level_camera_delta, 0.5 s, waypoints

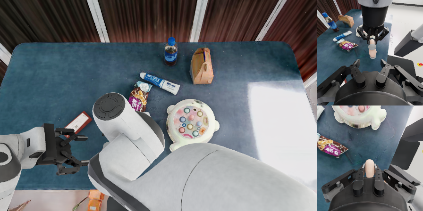R -105 732 191, 0 100 0, 25 0 -97, 26. L -238 680 163, 64 74 20, 29 0 -96, 70. Camera 866, 0 90 43, 100 0 0

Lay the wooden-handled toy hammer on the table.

R481501505500496500474 L523528509500500500501
